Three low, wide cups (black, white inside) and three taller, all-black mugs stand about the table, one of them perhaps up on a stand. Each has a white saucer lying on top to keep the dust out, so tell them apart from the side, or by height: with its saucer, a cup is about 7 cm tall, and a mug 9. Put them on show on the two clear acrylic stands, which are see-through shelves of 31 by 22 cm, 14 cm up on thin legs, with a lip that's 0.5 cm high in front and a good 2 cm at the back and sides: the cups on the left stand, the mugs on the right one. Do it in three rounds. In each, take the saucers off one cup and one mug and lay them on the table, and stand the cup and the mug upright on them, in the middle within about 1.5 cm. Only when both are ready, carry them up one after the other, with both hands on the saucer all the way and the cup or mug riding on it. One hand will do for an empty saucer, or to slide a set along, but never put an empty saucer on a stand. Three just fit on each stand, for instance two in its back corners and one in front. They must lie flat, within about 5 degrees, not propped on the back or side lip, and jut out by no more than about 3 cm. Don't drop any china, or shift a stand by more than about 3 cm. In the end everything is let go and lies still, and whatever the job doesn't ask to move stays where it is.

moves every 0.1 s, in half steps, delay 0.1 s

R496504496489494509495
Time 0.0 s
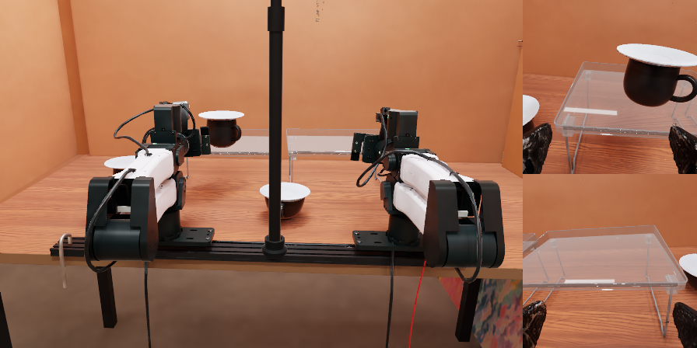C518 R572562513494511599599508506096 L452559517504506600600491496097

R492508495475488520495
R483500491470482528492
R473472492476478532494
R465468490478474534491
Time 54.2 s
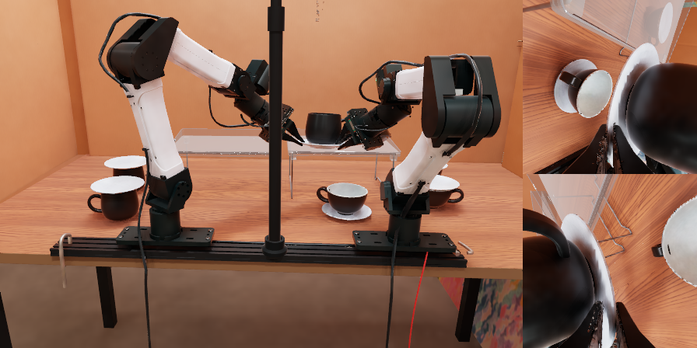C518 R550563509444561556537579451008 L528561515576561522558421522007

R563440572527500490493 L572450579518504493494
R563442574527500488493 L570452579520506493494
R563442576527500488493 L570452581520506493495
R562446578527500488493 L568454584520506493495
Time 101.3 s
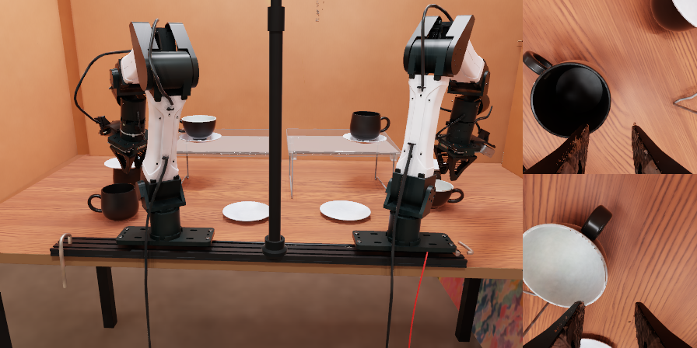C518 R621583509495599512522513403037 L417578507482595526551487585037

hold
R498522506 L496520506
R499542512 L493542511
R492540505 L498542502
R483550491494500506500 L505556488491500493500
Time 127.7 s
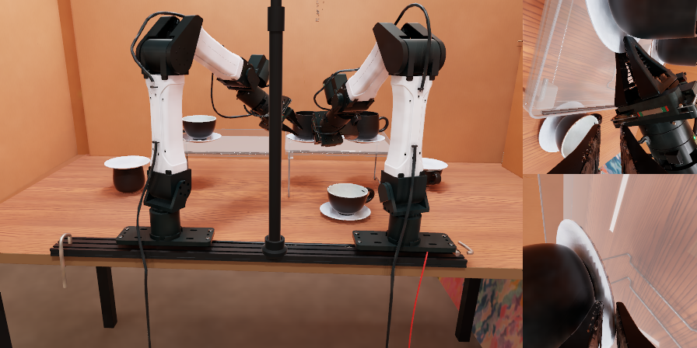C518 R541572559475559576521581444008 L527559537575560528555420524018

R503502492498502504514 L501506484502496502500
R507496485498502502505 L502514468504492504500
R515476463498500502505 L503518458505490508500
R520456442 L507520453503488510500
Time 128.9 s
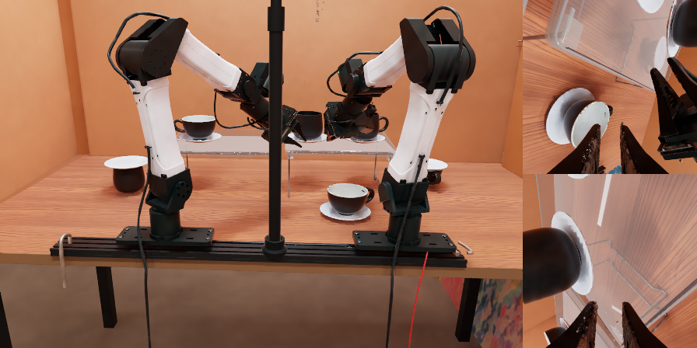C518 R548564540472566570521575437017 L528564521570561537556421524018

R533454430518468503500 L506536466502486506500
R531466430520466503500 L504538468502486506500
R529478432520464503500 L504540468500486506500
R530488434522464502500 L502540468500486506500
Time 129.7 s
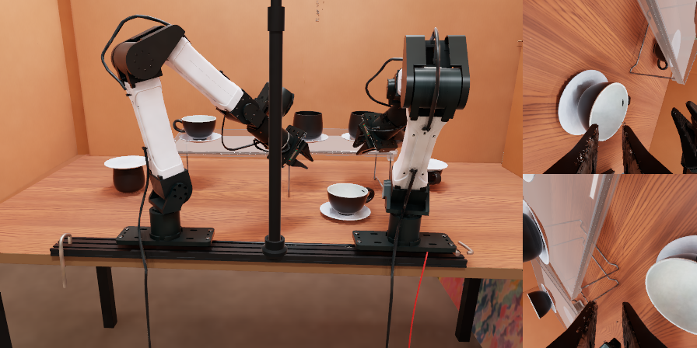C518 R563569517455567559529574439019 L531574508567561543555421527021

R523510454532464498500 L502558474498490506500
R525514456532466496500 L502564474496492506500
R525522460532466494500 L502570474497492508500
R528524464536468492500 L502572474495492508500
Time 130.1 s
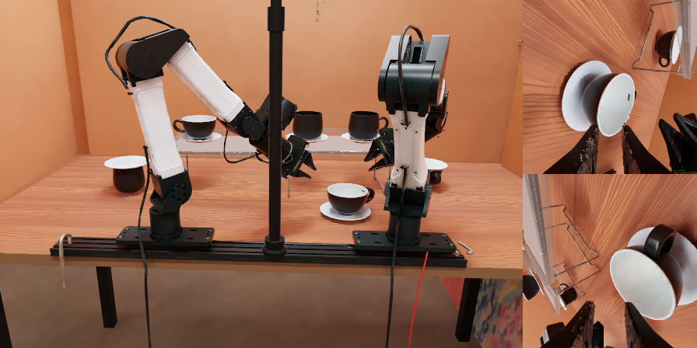C518 R569577506446565553531574441022 L533579503567559545552419527021

R528530468537468487500 L502572474497494508500
R528536472537470485500 L502572476497494508500
R526542474537472483500 L500574476495494508500
R522548474533474484500 L500574478495494508500
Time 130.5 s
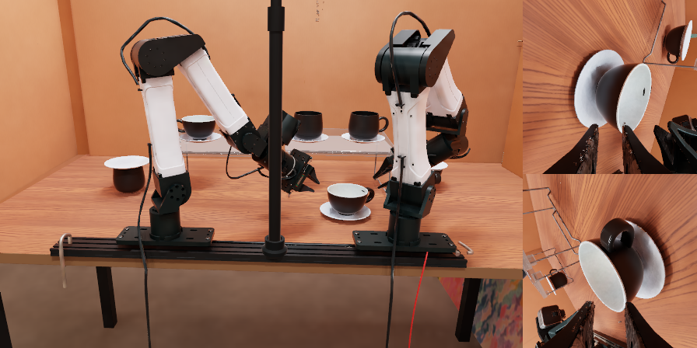C518 R573585499438561549534577446022 L535587499568558544551419529021

R515528487531480484500 L497558484497494508500
R512528493529482484500 L497556486497496508500
R512532497525486484500 L499552490496496506500
R510538495521490487500 L499556488497498508500
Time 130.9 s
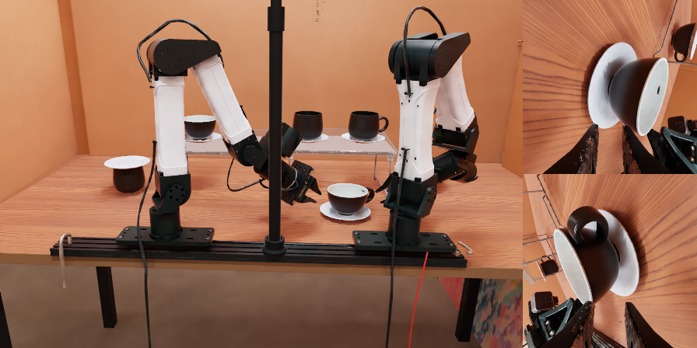C518 R573593494433558546539580454022 L536593497568558544549419531022

R510522499519494487500 L495548488497498510500
R508516503517496487500 L497542490497498508500
R509516509517498487500 L499538492498498506500
R505518508515498489500 L497542492499498508500
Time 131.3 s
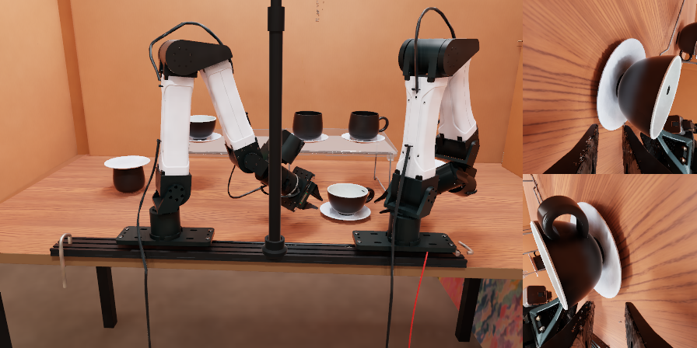C518 R573598493432558545541581458022 L537596496569558544548419532022

R503512508513498491500 L495544492497498510500
R505510510513498491500 L495540492499498508500
R505510510513498491500 L498536494498498506500
R503510510513498491500 L495538492499500508500
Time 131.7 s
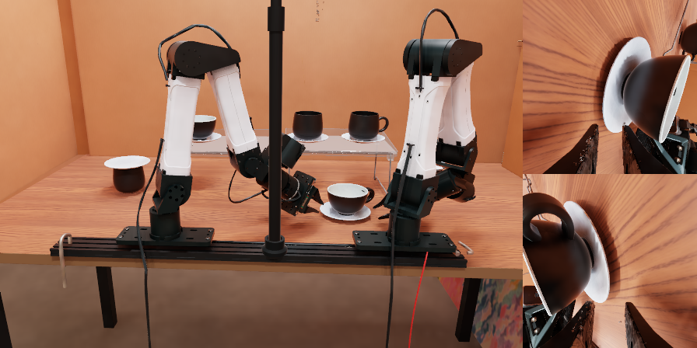C518 R572602492432558545542581459022 L537599496569558543548418533022

R503508510513498491500 L493538492497500510500
R505502512511498491500 L493534492499500510500
R507496512511500491500 L495530492499500508500
R509494511511500491500 L495528492499500508500
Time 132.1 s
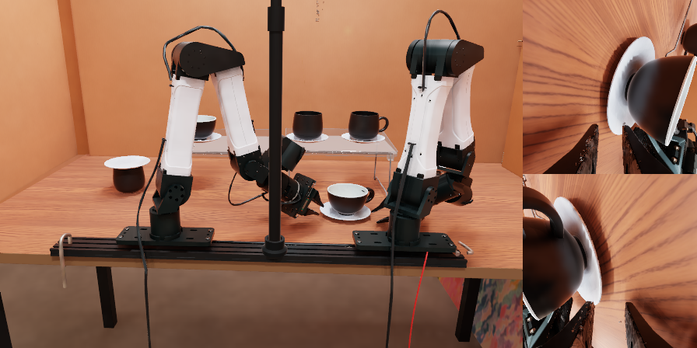C518 R571604492432558544543581460022 L538600496569558543548418533022

R509494511511502491500 L493528492499500508500
R511494513513502491500 L493528492499500508500
R511492513513502491500 L493528492499500510500
R509490511512500493500 L495522492499500508500
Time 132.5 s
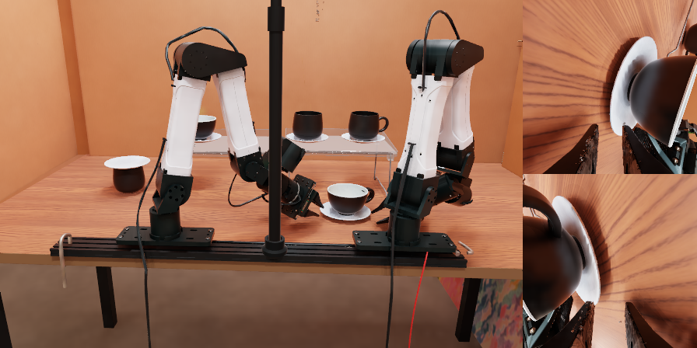C518 R571605492432559545544581460022 L537602495569559543548419533022

R507492512510500495500 L498510498
R505494508508500497500 L498506500
R502494506 L498504502
R502496504
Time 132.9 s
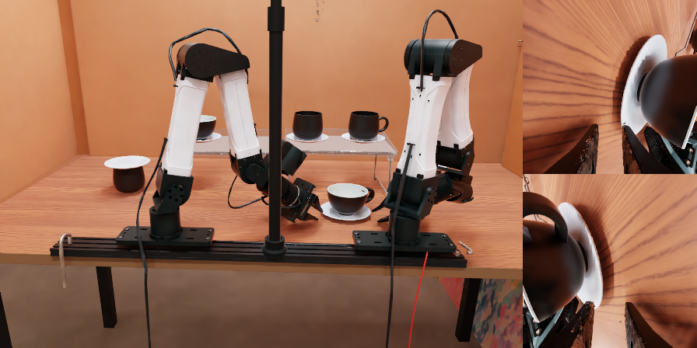C518 R572604493434559547545581463022 L537603495567560543550420534022

hold
hold
hold
hold
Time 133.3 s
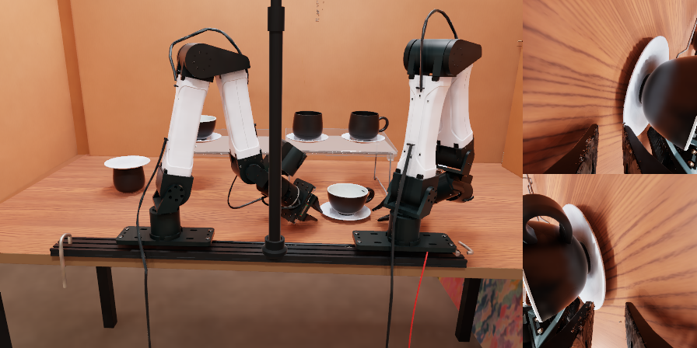C518 R572603494434558547546581464022 L537604495567561543551421534022

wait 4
R499518508 L509506507
R497532514 L513514511
R488528507492502507500 L515510511
R476520498489504511500 L517510511
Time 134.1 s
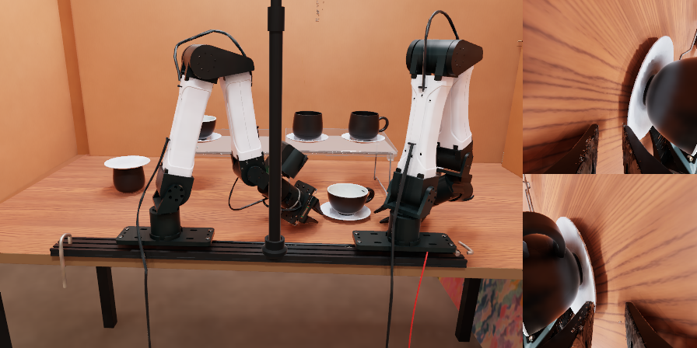C518 R574606497436559550549581468022 L538605495567561543551421534022

R476522498486502507500 L515514511
R470520496484502507500 L517512513
R470520494482502505500 L515512513
R473520488480502503500 L509512511
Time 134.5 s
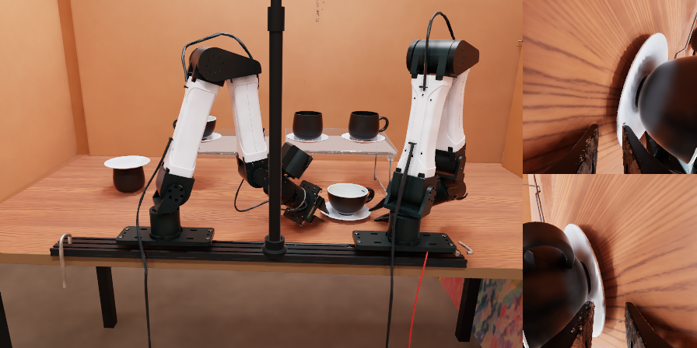C518 R571606500434554552547584471022 L541605497568559543549419533022

R479518487478502502500 L507510512
R483516489480502499500 L507510510
R483516491482502497500 L509508511
R485516491484502497492 L509506511498502502493
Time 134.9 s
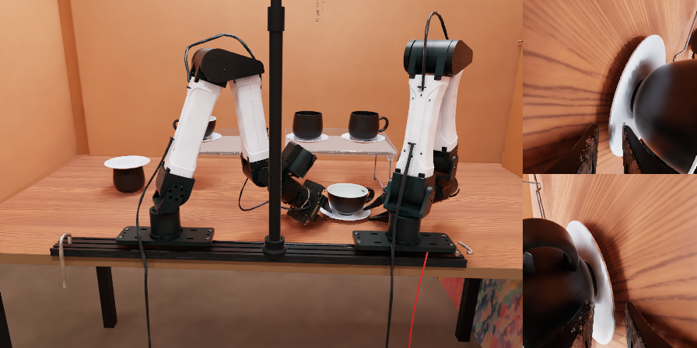C518 R568606501433554551545584470022 L544605498568559544549419534022

R485514491484504497492 L507506510500502502493
R491512491486504499500 L505504508
R495508492488504499500 L505500508
R497508492490502499500 L502500506
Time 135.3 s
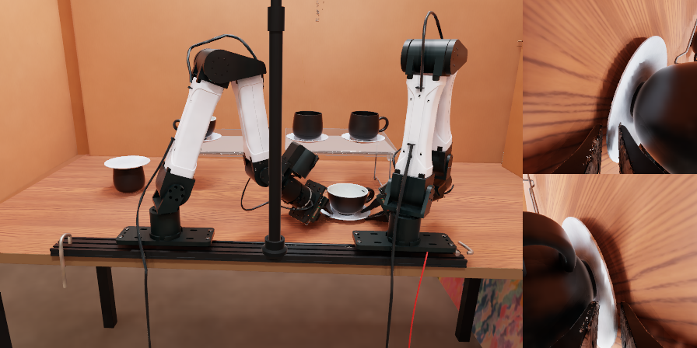C518 R566607501434556549546583467015 L544606499567560544549420534015

R497508492492502499500 L502500506
R497508492492502499500 L502500506
R497508492492502499500 L502500506
R497508492492500497500 L502502504
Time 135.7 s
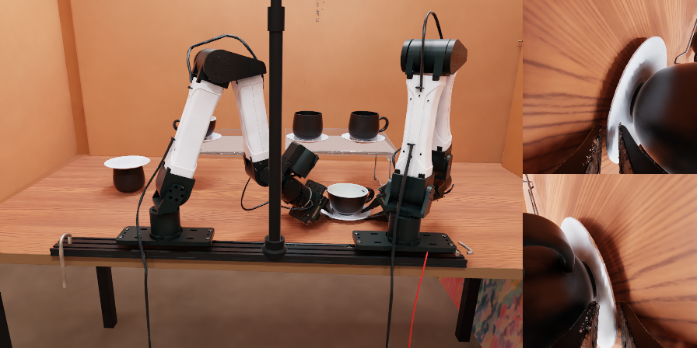C518 R566607501434557549545582466015 L544606499567560544549420534015

R498508494494500498500
R500508494
R500506494
R500506494
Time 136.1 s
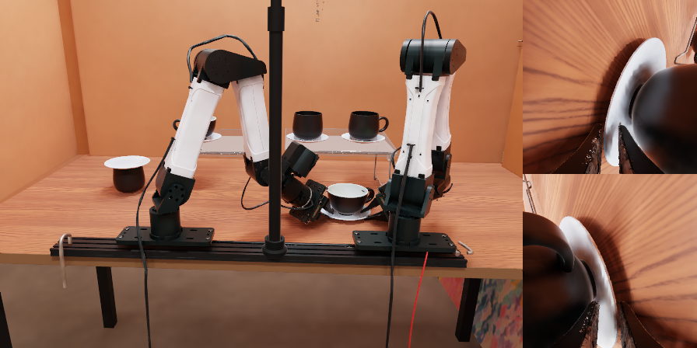C518 R566607501434557549545582465014 L545606500567560543550420533015

R500506494
R500506494
R500504494
R500504494
R500504496
R500504498
R500504496
R500504496
R500504496
R500504498
R500504498
R500504496
R500504496498500498486 L498502498498500502485
R500504498498500498486 L498500498498500502485
R502502500500500498493 L500498500500500500493
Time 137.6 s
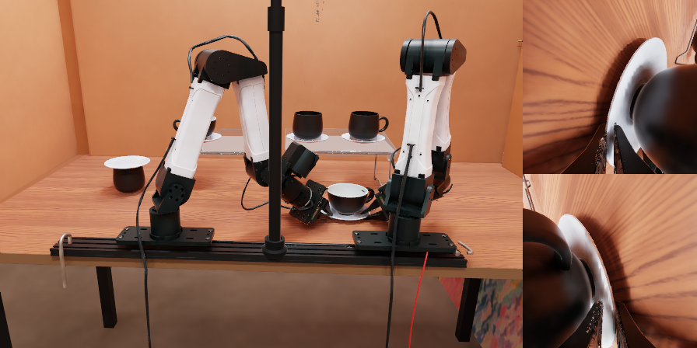C518 R566607500434557548545582464008 L545606500567560543550420533008

R500502498498500498493 L500498500500500500493
R500502498498500498493 L500498500500500500493
R498480500506500498493 L496476500506500500493
R492458501514500497493 L492454501514500499493
R482432503516500497493 L480428499514500499493
R473414510516498501493 L470408504516498499493
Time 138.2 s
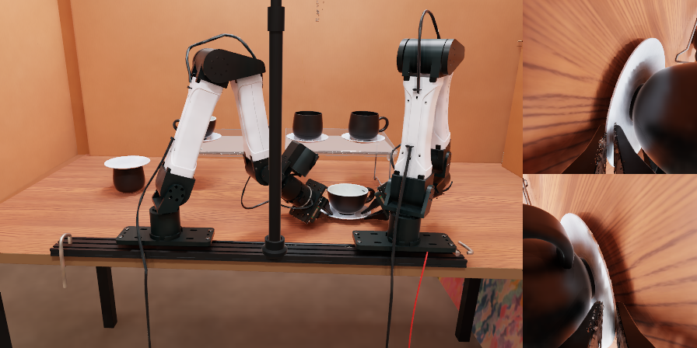C518 R566606498436560548546580462008 L544605499568561542551421533008

R467400522520496503493 L465392512518496499493
R466398526520496503493 L463390517518496497493
R464394529520496503493 L461388521518496495493
R466390530520496501493 L463384523520496493493
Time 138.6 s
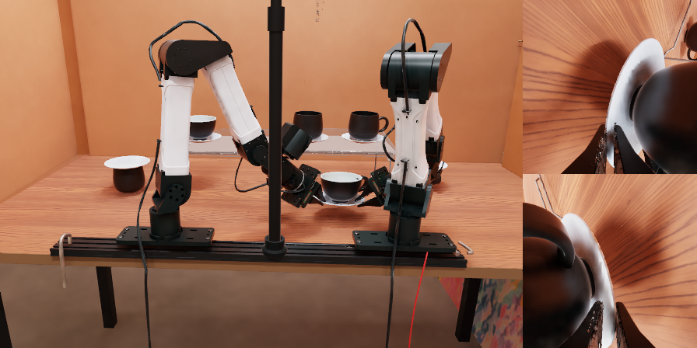C518 R560596496435560547545580461008 L538594497566563541553422534008

R464388533520496499493 L461382523520496493493
R464386533520496499493 L461382523519498491493
R462386533518498499493 L460380525519498491493
R462386533518500497493 L460380527521498491493
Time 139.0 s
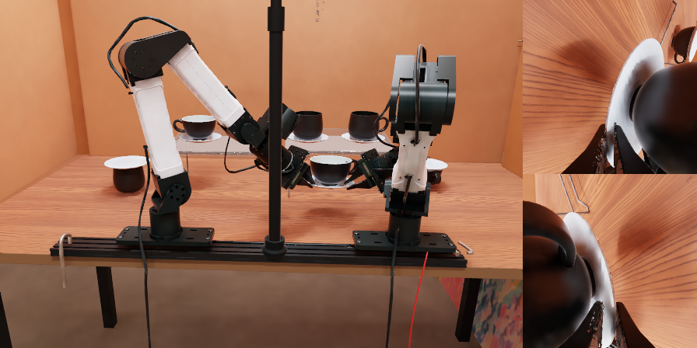C518 R552584497433558546545581463008 L531583497565564541553423536008

R458388535518502497493 L458382529522500493493
R456390535518504497493 L454384529522500493493
R452396537518504497493 L450386532522500493493
R449396540520504497493 L448388536524502492493
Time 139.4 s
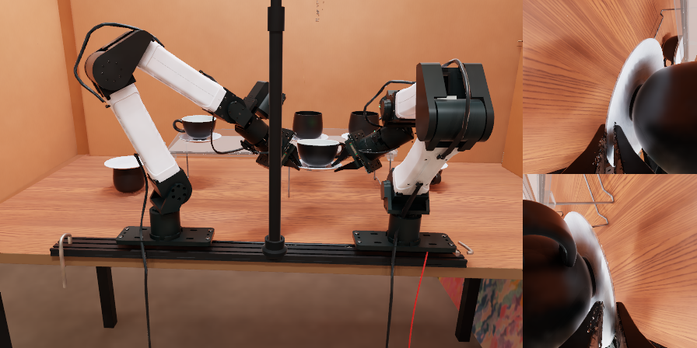C518 R544573499432559544546581463008 L523572499565564541552423537008

R447402544520504497493 L445394540524502492493
R443408548520504497493 L441398542524502492493
R439414552520502499493 L437406544522500493493
R437420552520502499493 L437410546524500494493
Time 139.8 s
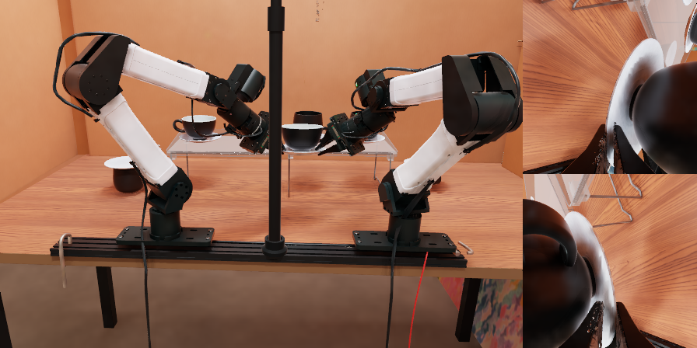C518 R533565504433559544547581464008 L512564503565563542551423538008

R440430556518504499493 L437416550524500494493
R438432560520504499493 L437418552526502494493
R438440562518502499493 L436424557526502494493
R438446564518502499493 L436428557526502494493
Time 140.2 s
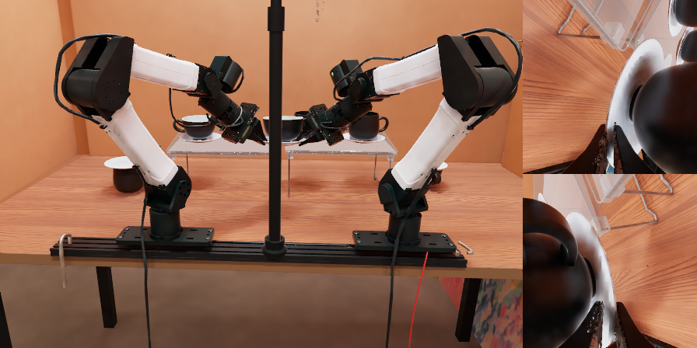C518 R522561511433560544548580465008 L501560510565563542550423540008

R438454564516502499493 L438436558526504494493
R440462566516502499493 L440444560526504496494
R442470566514502499494 L442450562526504498494
R443476568514500501494 L442454562526504498494
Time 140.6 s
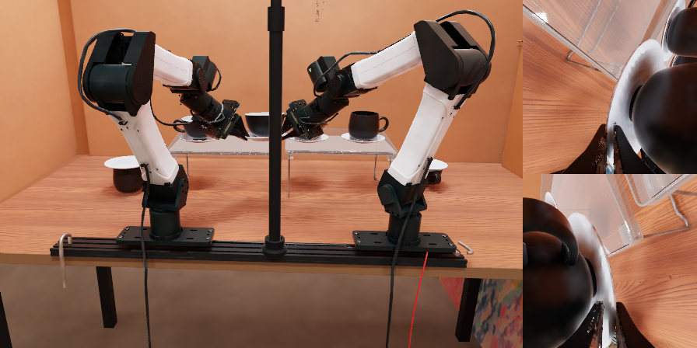C518 R511560519433560545549580466008 L490559519566562543547422541008

R445482568514500501494 L444460564528504500494
R445488568514500501494 L444464564528504500494
R448494566514500501494 L446472564528504502494
R449498568514500499494 L449474568530506502494
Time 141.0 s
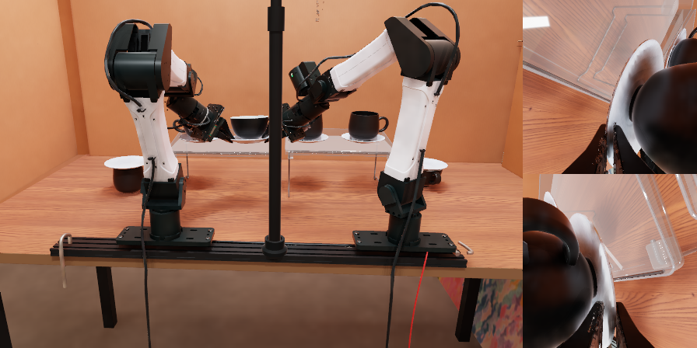C518 R500564528433559544549581466007 L479564527565562544545422543008

R460504557514500499494 L460478559530506502494
R467508550514500501494 L470482552530506504494
R482508535512500501494 L485484537528506504494
R492512523510500499494 L492488525526506502494
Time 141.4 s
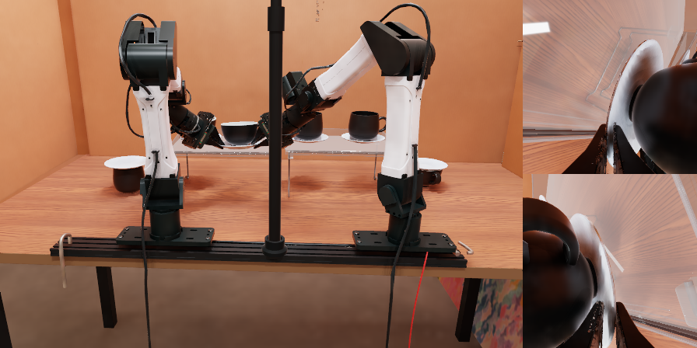C518 R494570535432558546548582468007 L473569534565561545545421541007

R495518512508498497494 L497494514522504502494
R498526506504496498494 L500504506516504501494
R502524502494496496494 L502502500504504502494
R502522498484496495494 L502500496492504503494
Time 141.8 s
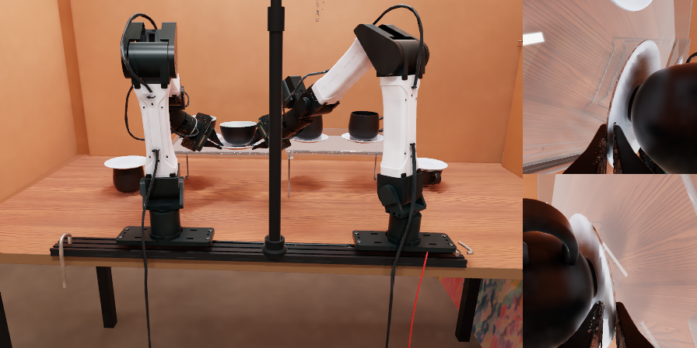C518 R493571538432555549547584471007 L472570537566557549545418535007

R500518496486494495494 L502498496494504502494
R498518498488494497494 L502498498
R500520496492494497507 L504500496500504504507
R500520498492494497500 L504500496
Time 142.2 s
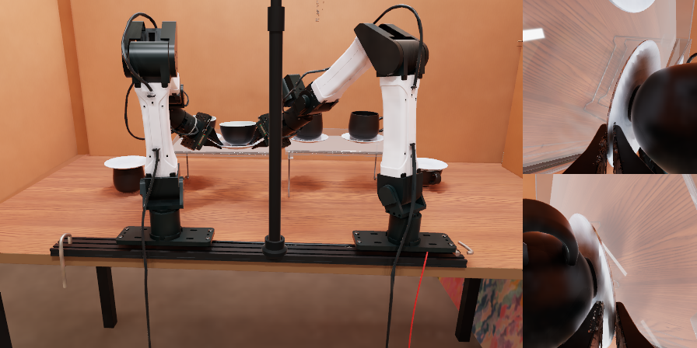C518 R493571538433556548547583469007 L472570537566558547545419537007

R500520498492494497500 L502500498
R500518498492494499500
R498516498494494498500
R504510494496496498514
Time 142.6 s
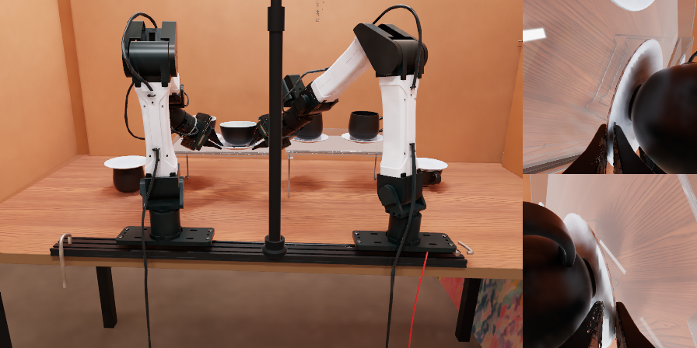C518 R493571538432557546547582467008 L472570537566559546546419536007

R509506491
R525484480498498498505 L504496504500490500500
R544472469 L508496505500482500500
R554448462 L517498507498472500500
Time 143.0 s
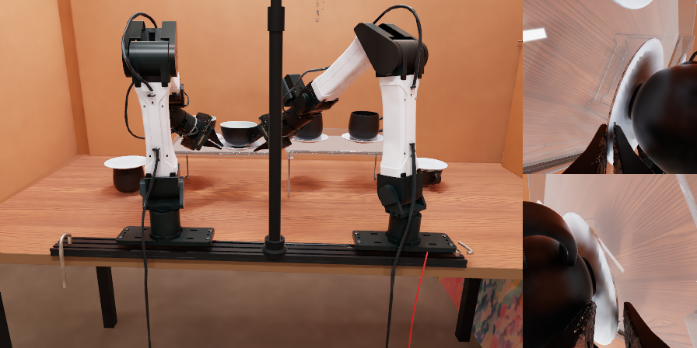C518 R495571537433559545549580466019 L472570537566559547547419536007

R548424463 L518502505496464498500
R536410465507496508500 L516504505494460496500
R514418475511494513500 L521508509494452496500
R497422492515494517500 L523508512494446496500
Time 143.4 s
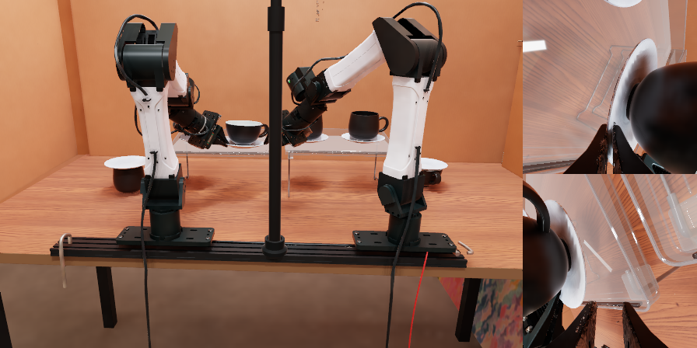C518 R505569531439567542554574460018 L476569539558559556543419540007

R490436495513492515500 L523510514492440495500
R489442493511492515500 L519512517492436495500
R487440493511492515500 L516514525494438494500
R488440495511494515500 L512514533494442496500
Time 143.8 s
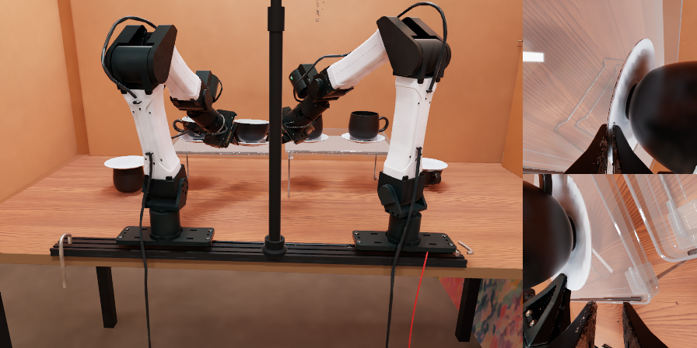C518 R505567531438566542554575461018 L484568541544559567533419549006

R488446495511494513500 L507516542496456496500
R492460499509496511500 L501512548498468496500
R494476500505498508500 L499508544498478496500
R496490502 L500504536498486498500
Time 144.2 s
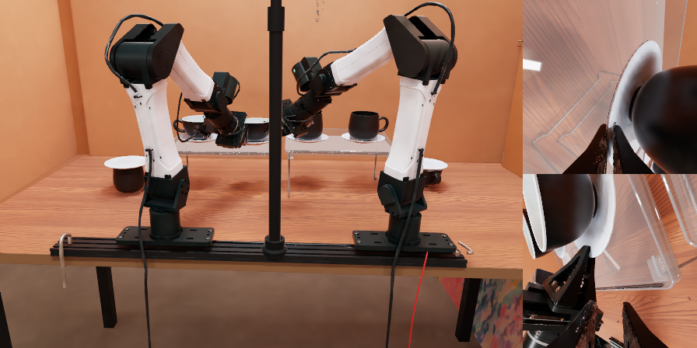C518 R504561530434561543550579465018 L488570547533560573524420555007

R498496502 L504502530500490498500
R500496502 L506502526500492498500
R500496504 L508502524500494496500
R500496504 L507502522500494496500
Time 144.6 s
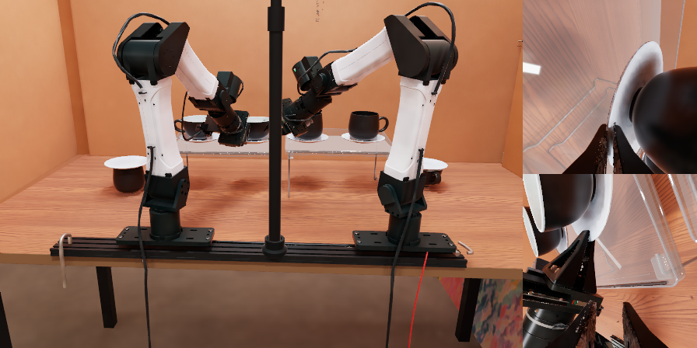C518 R504561530433561543550580466018 L488570551530561574523421556007

R500496502 L509502521500496496500
R498496502 L511504519
R498496502 L509504515
L507504510
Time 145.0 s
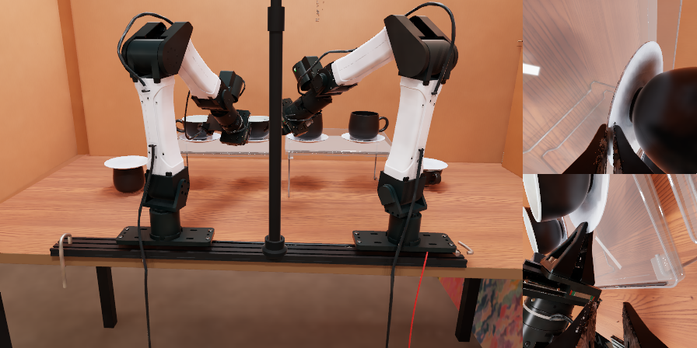C518 R504561530433560543550580465018 L489570554529561574523421556007

L506502506
L506502506
L506502506
L506502504
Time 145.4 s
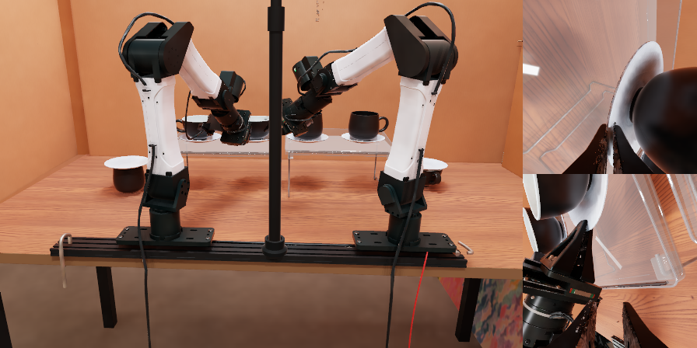C518 R504561530433560543549580465018 L489570554529561574522420556007

L504502502
hold
hold
hold
